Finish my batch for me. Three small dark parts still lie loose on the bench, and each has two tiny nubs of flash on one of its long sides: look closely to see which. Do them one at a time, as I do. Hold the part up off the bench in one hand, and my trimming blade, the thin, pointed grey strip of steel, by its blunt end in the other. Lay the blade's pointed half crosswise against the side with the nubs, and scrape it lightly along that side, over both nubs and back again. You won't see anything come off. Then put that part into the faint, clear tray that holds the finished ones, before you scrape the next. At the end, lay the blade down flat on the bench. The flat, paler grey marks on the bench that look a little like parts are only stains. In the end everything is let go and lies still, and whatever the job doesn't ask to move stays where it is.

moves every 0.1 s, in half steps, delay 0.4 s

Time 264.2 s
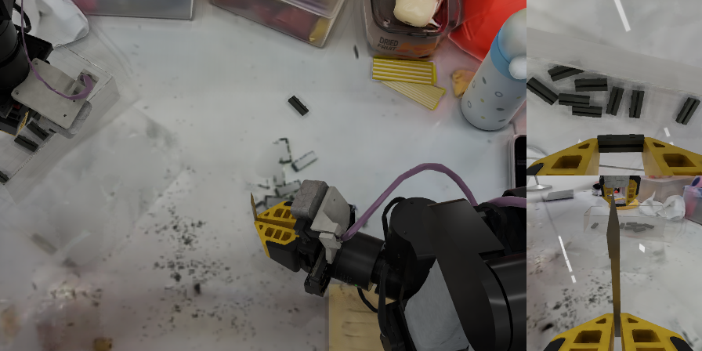C566 R509697322412519543544501590004 L440701356499600498461498408027

L502496502
L502496502
L502496502
L502496502
L502496502
L502514500
L500532498
L500550498
L500560500
L500552506
L500548506
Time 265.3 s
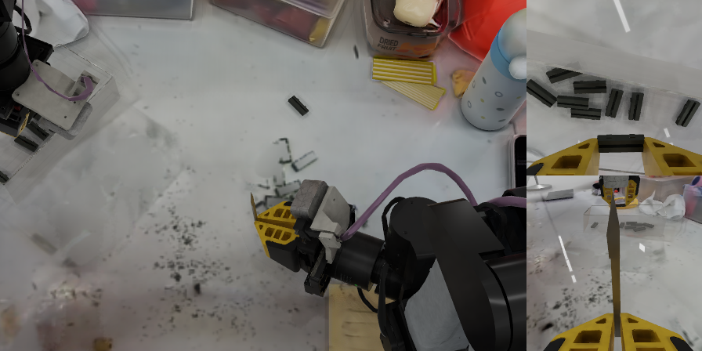C566 R509697322412520543544501590004 L440702356500600498461498408027

L500538504
L500532502
L500528498496500500514
L500528496494500500508
L500528492492500500507
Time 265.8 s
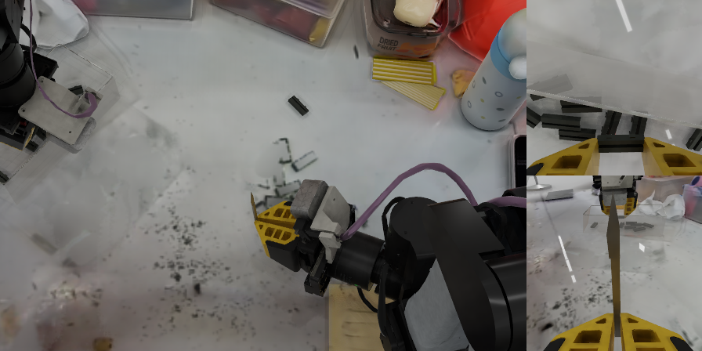C566 R509697322412520543544501590004 L440709356500600499461499408027

L500526492492500500500
L500522494494500500500
L500510496
hold
L500472498
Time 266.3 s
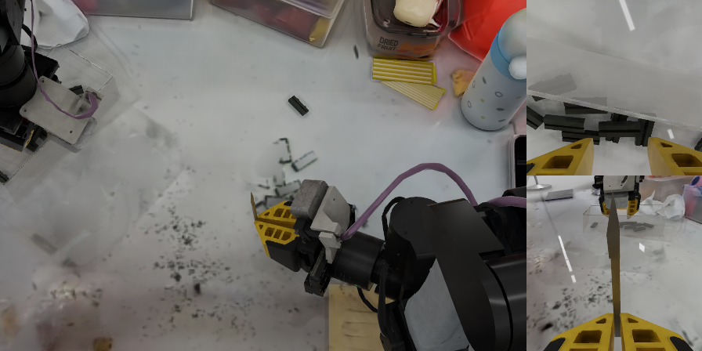C566 R509697322412520543544501590004 L440710356500600500461500408035

L500444498
L500416500
L500394504
L518392503504494498500
L534396496504486498500
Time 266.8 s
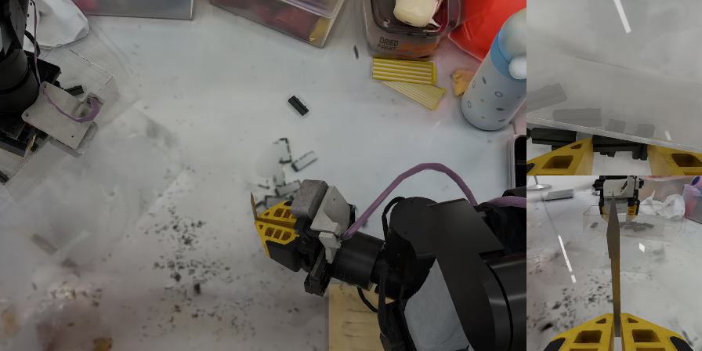C566 R509697322412520543544501590004 L440712355500600497461497408035

L578426498506470494500
L614454502508456490500
L644478509509446486500
L647486515511438485500
L641494521513432483505
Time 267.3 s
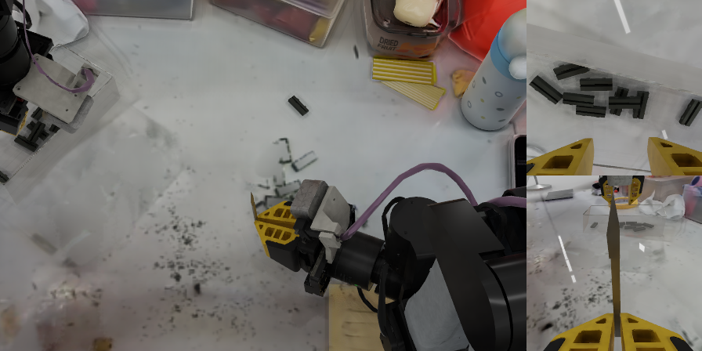C566 R509697322412520543544501590004 L441700357500600497464498407035

L639500527513428483505
L641508531511428483500
L643514533507428480500
L644514535507428478500
L644508537509428478500
